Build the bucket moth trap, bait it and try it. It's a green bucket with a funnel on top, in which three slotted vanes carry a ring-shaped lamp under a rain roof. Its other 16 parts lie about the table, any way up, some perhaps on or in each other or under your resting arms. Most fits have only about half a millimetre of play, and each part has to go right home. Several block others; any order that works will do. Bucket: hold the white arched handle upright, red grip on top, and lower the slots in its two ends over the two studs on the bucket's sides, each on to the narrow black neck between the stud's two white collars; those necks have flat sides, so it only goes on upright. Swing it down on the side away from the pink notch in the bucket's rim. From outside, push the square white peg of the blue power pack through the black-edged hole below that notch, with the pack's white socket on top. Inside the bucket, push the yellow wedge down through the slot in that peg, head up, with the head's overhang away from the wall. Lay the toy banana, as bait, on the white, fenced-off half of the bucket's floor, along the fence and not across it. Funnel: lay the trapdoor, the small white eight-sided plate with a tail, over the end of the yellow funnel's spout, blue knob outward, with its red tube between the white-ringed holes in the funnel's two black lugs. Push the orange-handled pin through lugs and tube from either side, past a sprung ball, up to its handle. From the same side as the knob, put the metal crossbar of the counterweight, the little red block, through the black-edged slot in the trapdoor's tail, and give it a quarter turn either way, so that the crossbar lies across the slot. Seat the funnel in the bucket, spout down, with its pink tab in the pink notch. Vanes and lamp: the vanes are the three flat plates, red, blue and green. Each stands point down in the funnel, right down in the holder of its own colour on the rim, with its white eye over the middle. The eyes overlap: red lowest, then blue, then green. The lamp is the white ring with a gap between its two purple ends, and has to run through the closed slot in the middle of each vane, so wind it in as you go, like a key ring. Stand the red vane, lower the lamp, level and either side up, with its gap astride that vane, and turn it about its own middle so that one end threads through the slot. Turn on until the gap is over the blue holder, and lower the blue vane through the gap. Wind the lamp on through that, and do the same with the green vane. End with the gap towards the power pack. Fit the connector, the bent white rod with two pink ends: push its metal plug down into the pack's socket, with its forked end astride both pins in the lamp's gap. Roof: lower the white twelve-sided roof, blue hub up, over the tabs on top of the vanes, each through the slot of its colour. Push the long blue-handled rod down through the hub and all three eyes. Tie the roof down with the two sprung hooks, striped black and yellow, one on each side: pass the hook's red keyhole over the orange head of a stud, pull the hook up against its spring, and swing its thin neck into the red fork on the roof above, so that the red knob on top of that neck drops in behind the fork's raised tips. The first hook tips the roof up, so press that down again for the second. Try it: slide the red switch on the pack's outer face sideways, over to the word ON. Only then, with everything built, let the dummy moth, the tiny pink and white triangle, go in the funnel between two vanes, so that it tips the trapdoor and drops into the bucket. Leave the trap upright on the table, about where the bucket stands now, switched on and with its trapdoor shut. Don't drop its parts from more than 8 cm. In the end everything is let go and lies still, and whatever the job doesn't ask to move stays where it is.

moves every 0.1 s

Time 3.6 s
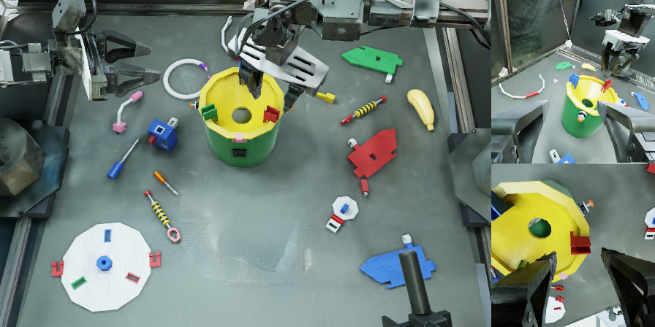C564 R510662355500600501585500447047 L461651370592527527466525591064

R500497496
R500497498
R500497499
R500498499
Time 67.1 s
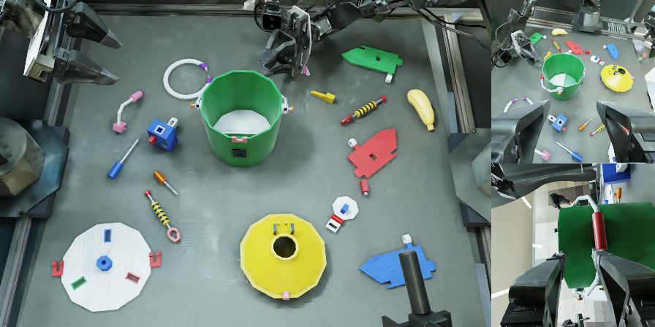C564 R506678387426491434500599487028 L452635356582557499493512599062

R529487508516499499500 L503515501491489482500
R529484500519498498500 L504515500491489482500
R527482497521499498500 L505516499490490483500
R526482495522499498500 L506517497489491483500
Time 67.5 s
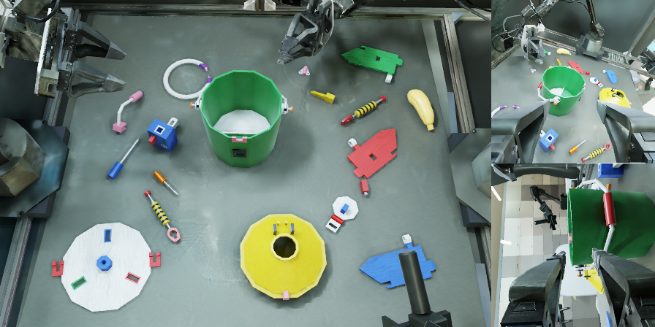C564 R515672388427505432500600507028 L453639356592539504486524596062

R525483494522499498500 L506521497486490486500
R524483494522499498500 L506526498484489489500
R524483494521499497500 L504535500484487496500
R523484494521499497500 L502541501484486502500
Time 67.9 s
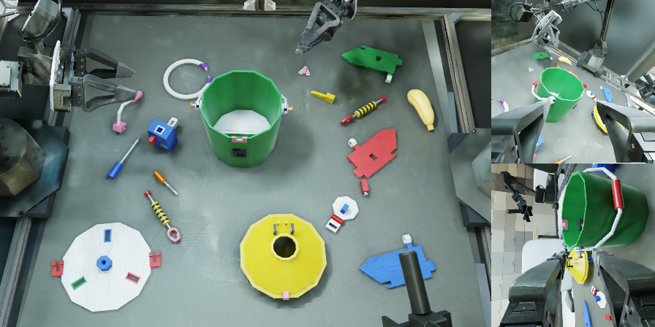C564 R524663385428528437502593538028 L455648355595527512476545586062

R523485494521499497500 L500547500487487509500
R523486494520499497500 L500539502492490510500
R515493496512499498500 L496533501494492512500
R508501499506500498500 L496523500496495509500
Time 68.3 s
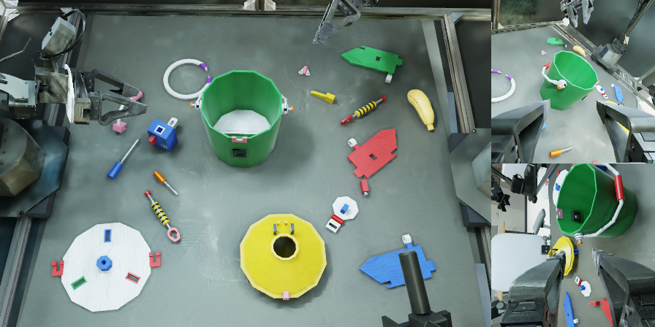C564 R530656383429542443503582557028 L455659356591537520463551578062

R511499498509500498500 L495529499495494513500
R517491496515499498500 L495537498495492518500
R521486495519499498500 L496537497497492521500
R522485497520500498500 L499531497499492521500
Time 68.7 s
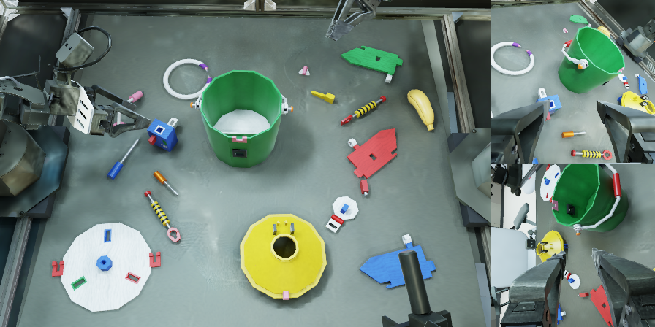C564 R535651381430553452503569572028 L453672356578557526444545570062

R522486497521500497500 L501524498500492520500
R522486497521500497500 L502523499501492520500
R522487497520500497500 L502521499501492519500
R522487498520500497500 L503520498502492519500
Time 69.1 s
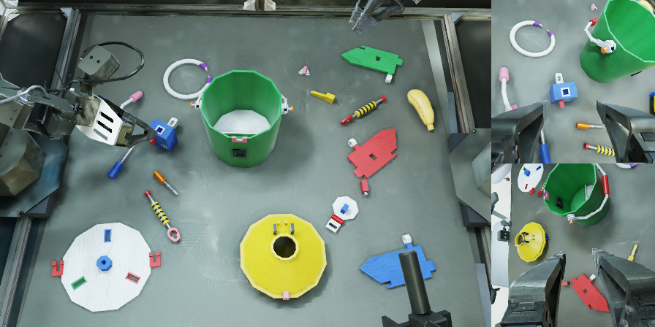C564 R544642379432566468504547588028 L452681356558574534427528562062

R521487498520499497500 L504519498502491518500
R520488497520499497500 L503518499502491518500
R519489497519499496500 L505519501501491517500
R516491497516499497500 L505520503501492515500
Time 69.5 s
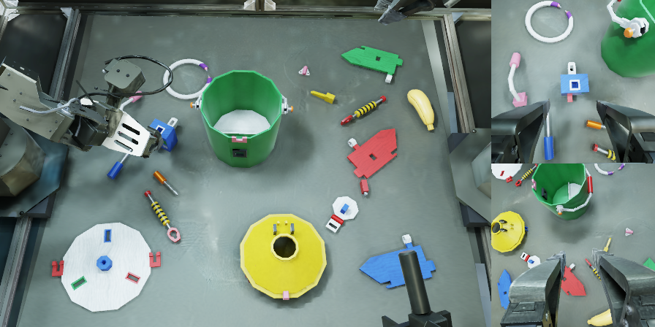C564 R552634378433573487504521598028 L452689355534584541416508553062

R511496499512500497500 L505516503501494511500
R507500500508500497500 L505512506501496506500
R505502501505500497500 L506509507501498503500
R503503501504500497500 L506508508
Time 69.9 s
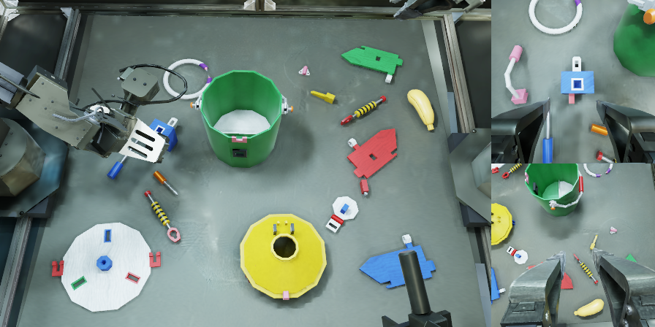C564 R556630376434575497504507600028 L452694356524587543413499549062

R502505502503500497500 L507506507
R501506502502500497500 L507505506500500499500
R501506503501500498500 L506505506
R500506502501500498500 L506504507501499499500
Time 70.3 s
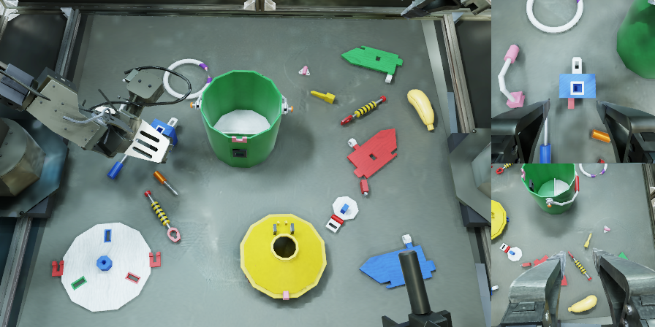C564 R558628376434575502503501600028 L453697357523587543413499548062

R500506503501500497500 L506503506
R498508503 L506501505
R496509504498501498500 L505499504
R495509505497501498500 L505497503
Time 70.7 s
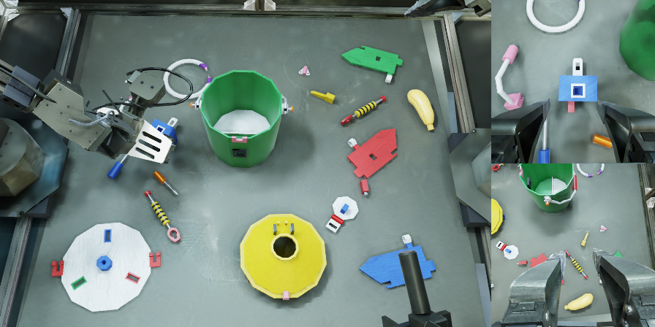C564 R558628375435576504503497600028 L453699358522587544412498548062

R495509504497501498500 L505496503
R496510504496501498500 L504496503
R496510504496501498500 L504497503
R496508504497501498500 L504497502
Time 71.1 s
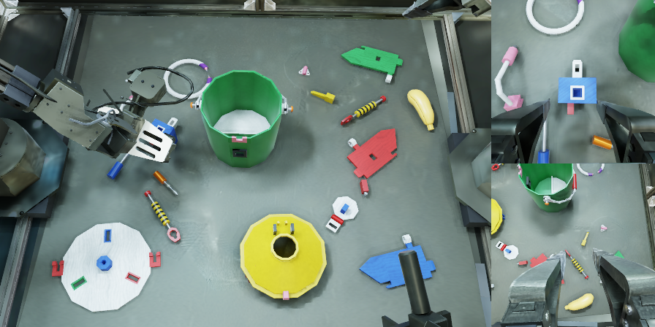C564 R558629376435576503503499600028 L454698358523587544412498548062

R497505502 L503498501
R498502501 L501498501
L501498500
hold
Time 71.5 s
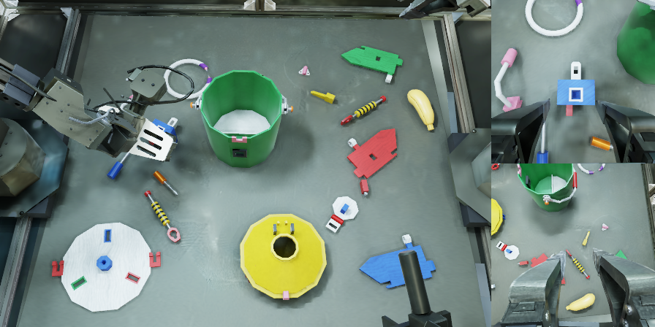C564 R557630376436577502504500600028 L454698359523587544412499548062

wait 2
L501505503
L502510505
L500513507500500502500
L498511504
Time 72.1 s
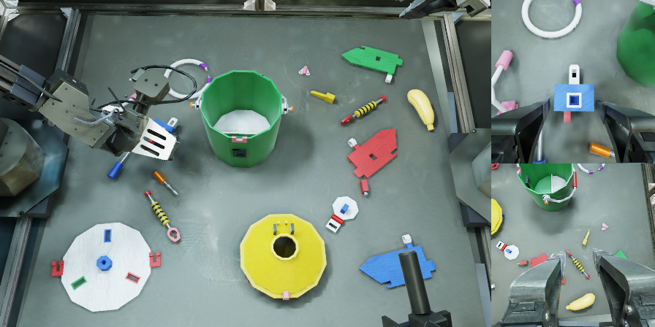C564 R557630376436577502504500600028 L456700360524586544412500548062

L498510504
L500509503
L500510504
L499510505
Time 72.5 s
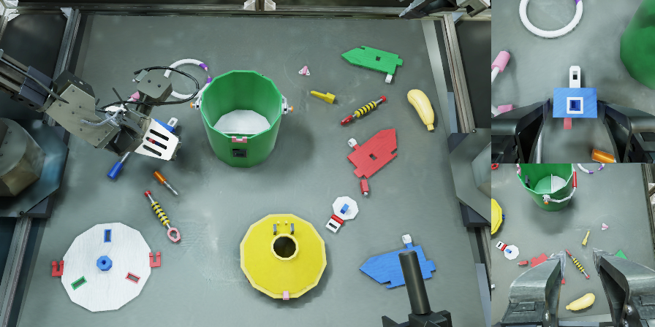C564 R557630377436577502504500600028 L456702361524587544412499548062

L500509504
L500508504
L499506502
L498505501
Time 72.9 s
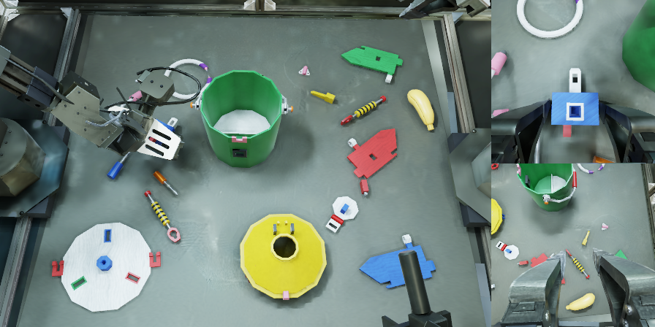C564 R557630377436577502504500600028 L457704362524587544413499548062

L498503500
L497503500
L498503500
L498503500
L498502500
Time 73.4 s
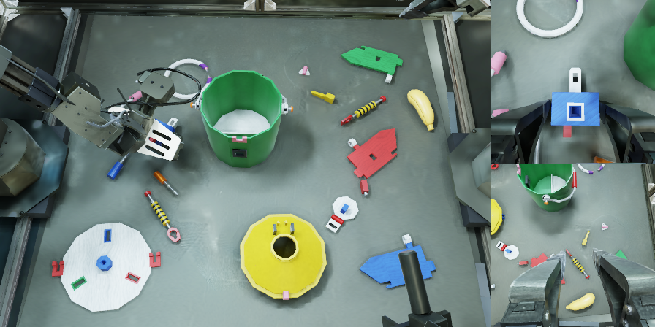C564 R557630377436577503504500600028 L457704362523587544413499548062

L498502500
hold
hold
hold
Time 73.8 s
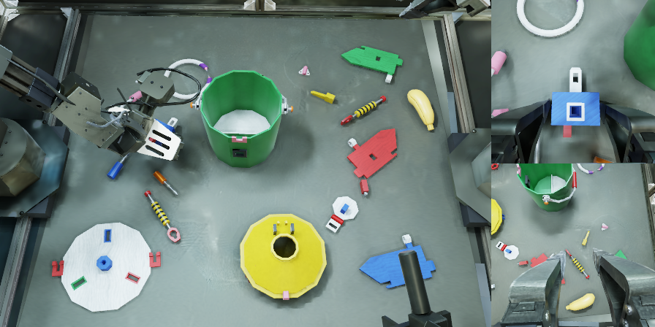C564 R557630377436577503504500600028 L457704362523587544412499548062

L499501500500500500460
L499501500499500500460
L498501501500500501460
L498500501500500501460
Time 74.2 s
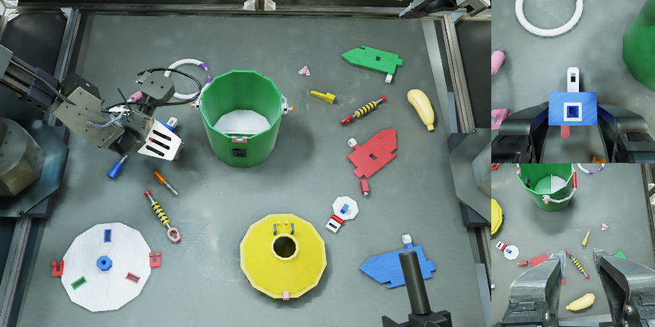C564 R557630377436577503504500600028 L457704362524587544412499548044

L498500501500500500460
L499500500500500500460
hold
L498500501
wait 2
L499489500
L499477499
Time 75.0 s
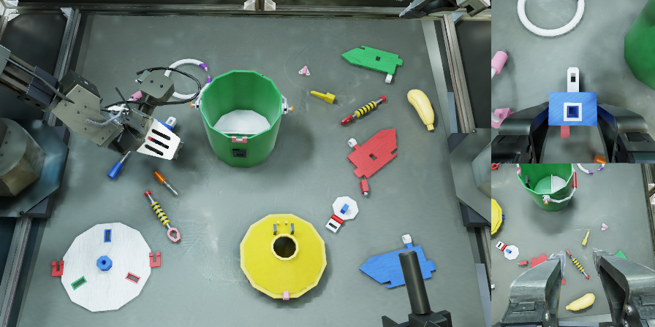C564 R557630377436577503504500600028 L456703362522587544412498548044

L505475491496501499490
L512477484493503498490
L522481473489505496490
L526485465486507495490
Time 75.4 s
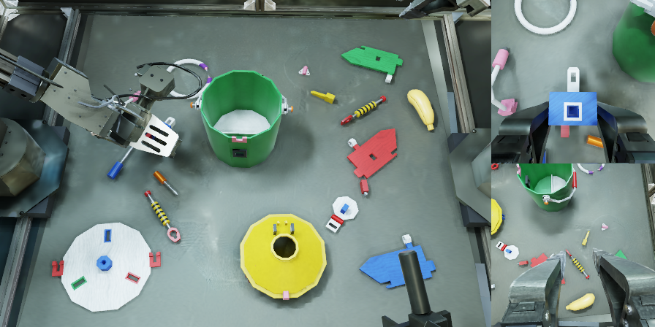C564 R557630377436577503504500600028 L457698357522591535414501551044

L525488468487506495490
L529487466487507493490
L532486463486508492490
L531486464487508491490
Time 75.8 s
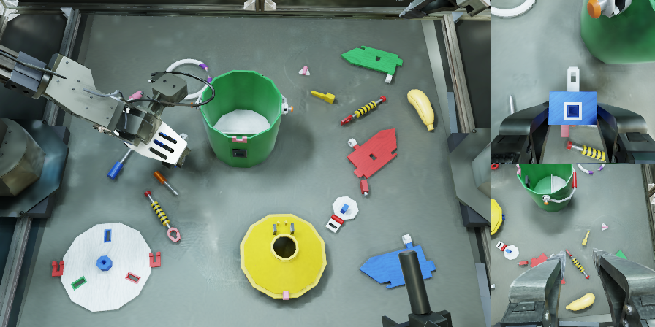C564 R557630377436577503504500600028 L463696348527594520418512556044

L532484464488508490490
L535481464488508489490
L535481465489508489490
L535479466489507488490
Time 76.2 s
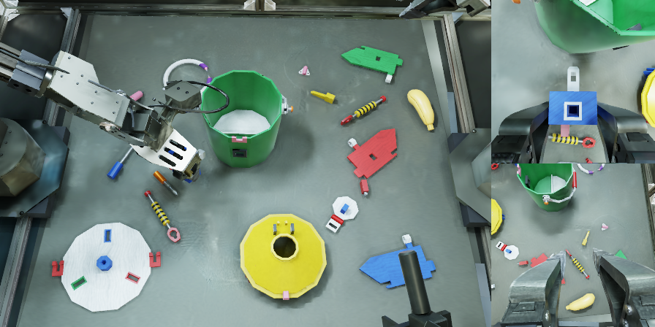C564 R557630377436577503504500600028 L471692338536593504424527559044

L536477466489507487490
L536477467490506487490
L538473470490505485490
L538471471491505484490
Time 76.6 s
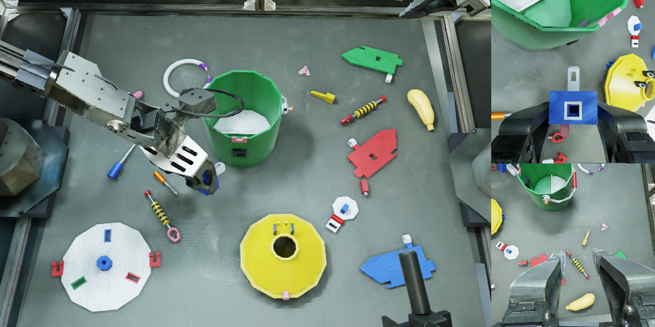C564 R557630377436577503504500600028 L480687329547588491432543559044

L538469472491505484490
L538466474493504484490
L538464476493503483490
L538462477494503483490
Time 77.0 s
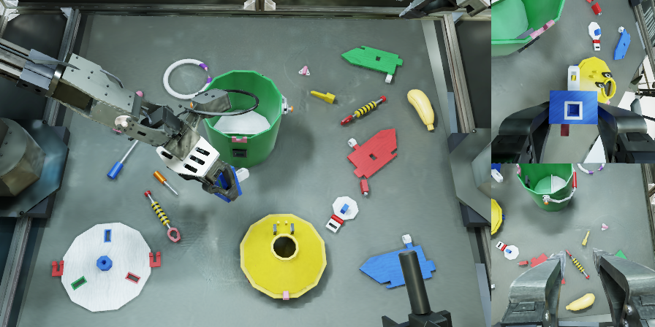C564 R557630377436577503504500600028 L492677321561577480444560557044

L528472483496502488490
L528469485496501487490
L531464486496500485490
L535459485496499482490
